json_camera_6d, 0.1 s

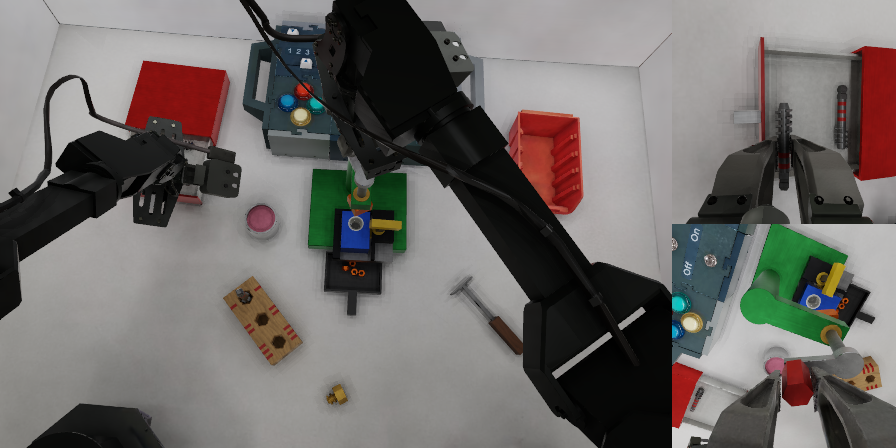R 18 -97 557, -1 29 96, 35 90 -27, 20. L -274 -71 764, -26 3 96, 13 -99 6, 10. Camera 774, 1 -29 -96
{"right": {"position": [0.018, -0.097, 0.557], "rotation": [0.938, -0.329, 0.113, 0.348, 0.899, -0.266], "gripper": 0.020}, "left": {"position": [-0.274, -0.071, 0.764], "rotation": [-0.957, -0.140, -0.255, 0.128, -0.990, 0.064], "gripper": 0.010}}

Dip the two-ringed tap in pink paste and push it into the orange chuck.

{"right": {"position": [0.017, -0.097, 0.557], "rotation": [0.937, -0.330, 0.114, 0.349, 0.899, -0.265], "gripper": 0.000}, "left": {"position": [-0.252, -0.073, 0.743], "rotation": [-0.984, -0.102, -0.148, 0.121, -0.985, -0.123], "gripper": 0.000}}
